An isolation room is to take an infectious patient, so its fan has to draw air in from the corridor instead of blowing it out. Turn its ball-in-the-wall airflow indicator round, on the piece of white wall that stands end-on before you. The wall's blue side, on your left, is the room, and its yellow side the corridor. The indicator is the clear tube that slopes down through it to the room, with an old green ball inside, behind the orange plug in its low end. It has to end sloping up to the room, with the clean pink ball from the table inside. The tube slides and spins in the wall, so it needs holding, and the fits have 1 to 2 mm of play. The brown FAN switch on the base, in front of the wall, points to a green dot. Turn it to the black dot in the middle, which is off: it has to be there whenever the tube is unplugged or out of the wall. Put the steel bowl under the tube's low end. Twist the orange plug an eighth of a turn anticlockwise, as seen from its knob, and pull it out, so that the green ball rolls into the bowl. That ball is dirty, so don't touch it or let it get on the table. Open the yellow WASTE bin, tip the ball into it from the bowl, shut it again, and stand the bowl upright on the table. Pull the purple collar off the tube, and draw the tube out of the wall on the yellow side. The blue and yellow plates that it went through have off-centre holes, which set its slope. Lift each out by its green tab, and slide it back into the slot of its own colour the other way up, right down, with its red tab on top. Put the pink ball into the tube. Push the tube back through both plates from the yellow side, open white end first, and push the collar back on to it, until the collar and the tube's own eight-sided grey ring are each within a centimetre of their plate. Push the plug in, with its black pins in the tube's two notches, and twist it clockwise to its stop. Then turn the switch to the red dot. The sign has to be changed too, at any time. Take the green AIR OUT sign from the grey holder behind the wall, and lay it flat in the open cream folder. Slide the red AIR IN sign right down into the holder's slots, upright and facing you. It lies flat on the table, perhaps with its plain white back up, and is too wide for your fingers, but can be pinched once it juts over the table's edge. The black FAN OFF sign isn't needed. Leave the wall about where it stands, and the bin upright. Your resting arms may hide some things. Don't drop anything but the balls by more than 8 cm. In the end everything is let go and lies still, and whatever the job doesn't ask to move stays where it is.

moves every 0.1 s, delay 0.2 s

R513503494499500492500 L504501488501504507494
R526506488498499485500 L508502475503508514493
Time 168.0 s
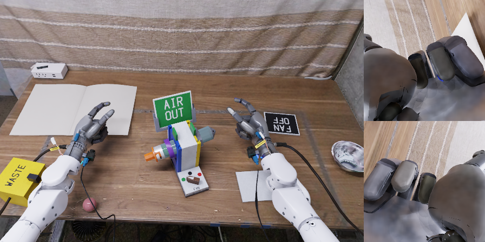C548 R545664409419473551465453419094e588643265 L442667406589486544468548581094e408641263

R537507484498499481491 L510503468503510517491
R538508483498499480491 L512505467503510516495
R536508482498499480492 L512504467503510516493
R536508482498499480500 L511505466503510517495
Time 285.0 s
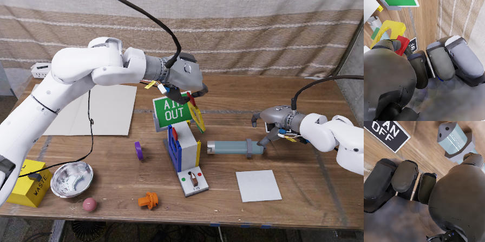C548 R571681392480598505499505400068e620603275 L509629384498591542586480547005e411607306

R502507503497502496500e493511505 L504499501502502507498
R501506502498502497500 L503499501501502506498
R502506501498501497500 L503500500501502504498
R500503501 L504500501502502507498
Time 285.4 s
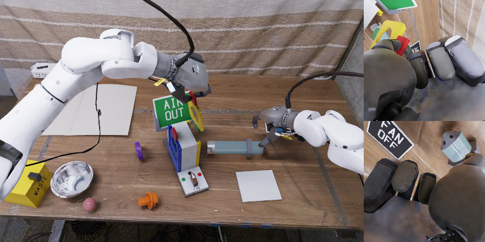C548 R573683393487599501496501400070e618605277 L511628384491590544589487544005e415603310

L506500501502503511498
L509498501503504513498
L506498501502503507498
L502499501
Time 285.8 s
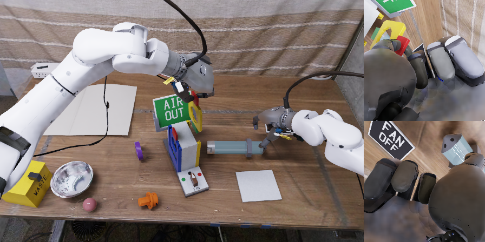C548 R573684393487599501496500400070e618606278 L513628384482587546591497541005e418600313

L499501501
hold
hold
hold
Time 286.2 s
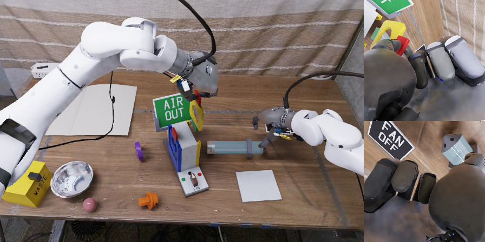C548 R573684394487599501496500400070e617606278 L513628384481586547592498540005e420599314

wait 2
R497510496 L498512501
R495520493 L497524501500502500498
R494527491 L497524498
R495527493499501500500 L496516497
R497524497 L497509498
R497520498 L497507498
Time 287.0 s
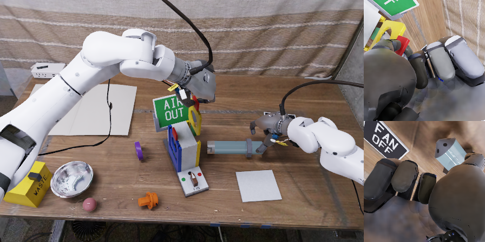C548 R571693392488599501496501400070e616609277 L512635385482586547592498538005e419601313

R498515498 L498506498
R499508499500500500460 L499507499
R499503499500500500460 L499509500
R500501500500500500460 L499509500
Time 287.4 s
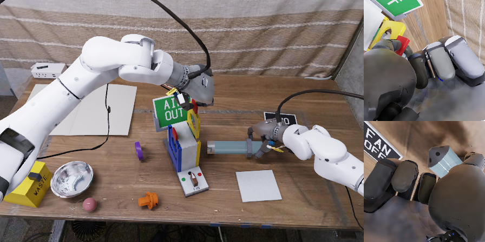C548 R571697391488599501496500400049e615611278 L512637384482586547592498538005e418602312

R500501500500500500460 L499509500
R500501500500500500460 L499509500
R500501499500500500460 L499509499
L500507499
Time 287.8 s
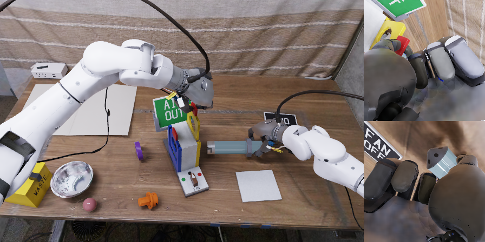C548 R571697392488599501496500400046e615612278 L512641384482586547592498538005e418604311

L500504499
L500502499
L500502499
L500502499
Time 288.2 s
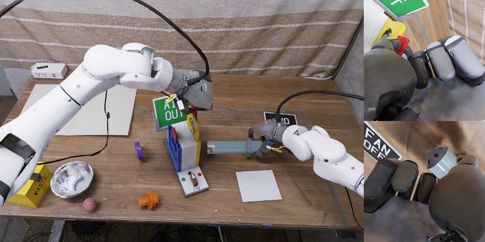C548 R570697392488599501496501400046e615612278 L512642384482586547592498538005e418605311

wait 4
L499510499
L499520498
L499527497
L500528498
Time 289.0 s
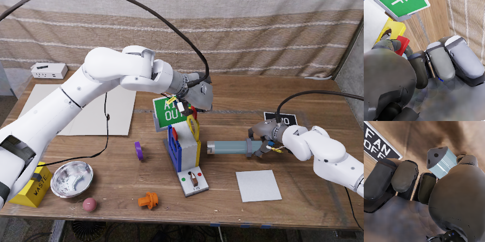C548 R570697392488599501496501400046e615612278 L511645384482586548592498538005e418606310

L500517498
L500515499
L500516500
L500518498
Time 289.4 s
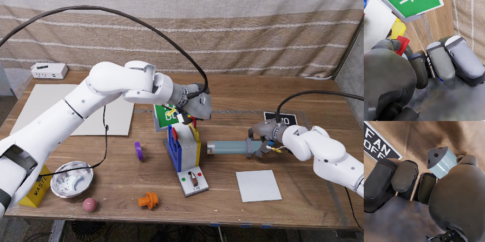C548 R570697392488599501496501400046e615612278 L511652384482586548592498538005e418610308

L500511498
L500508499
L500509500
L500510500
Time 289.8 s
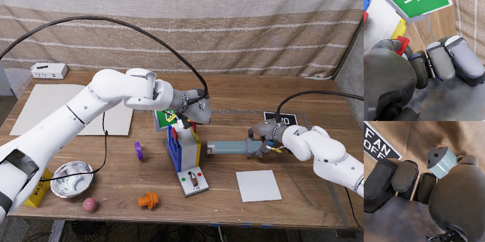C548 R570697392488599501496501400046e615612278 L511657384482586547592498538005e418612307

L500509500
L500509501
L500509501
L500507500
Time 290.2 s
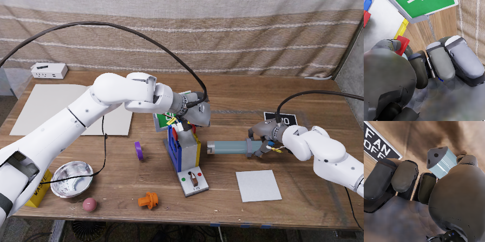C548 R570697392488599501496501400046e615612278 L511661384482586547592498538005e418613307

L500504500500499500526
L500502500500500500526
L500501500500500500517
hold
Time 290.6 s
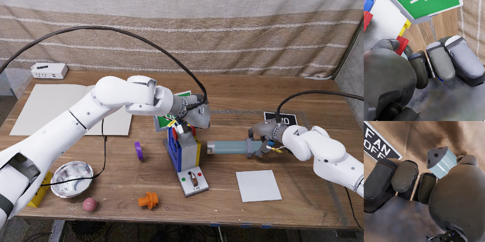C548 R570697391488599501496501400046e615612278 L511662384482586547592498539023e418613306

hold
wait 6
L503484491
L506469483
L492460481499497496524
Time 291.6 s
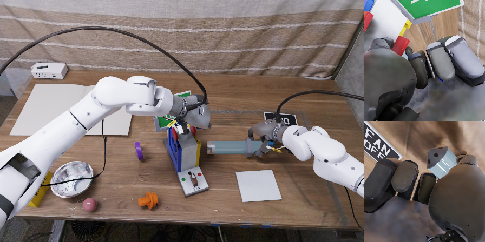C548 R570697391488599501496501400046e615612278 L511661383481587546592499539025e417613305

L473460483497492493524
L461474486497490493527
L464487485497492494517
L467495484497493495509
